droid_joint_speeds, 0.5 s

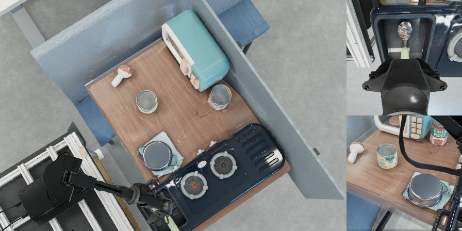R joints -48 7 31 -14 40 -129, 190 -252 78, -1 -31 -95, 100 0 -1, 42. Camera 243 -204 1475, 9 14 -99, 84 -54 0

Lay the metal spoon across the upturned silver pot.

[0.00, 0.06, 0.01, -0.02, -0.07, 0.02, 0.16]
